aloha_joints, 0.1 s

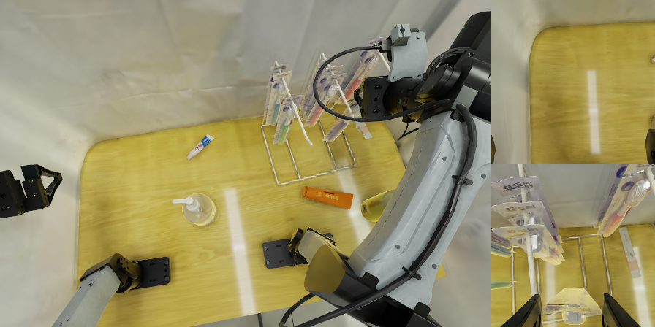R joints -37 78 95 -74 -22 -30, 283 -364 325, 63 0 -77, -1 -100 -1, 41. L joints 23 62 92 -91 9 19, 191 279 327, 50 3 -86, 3 -100 -2, 98. Camera 39 -88 723, 32 -4 -95, -14 -99 -1
[0.393, 1.087, 1.604, -1.587, 0.164, 0.330, 1.00, -0.650, 1.358, 1.655, -1.288, -0.392, -0.516, 0.41]

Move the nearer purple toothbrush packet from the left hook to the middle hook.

[0.393, 1.087, 1.604, -1.587, 0.164, 0.330, 1.00, -0.632, 1.361, 1.654, -1.292, -0.389, -0.514, 0.38]
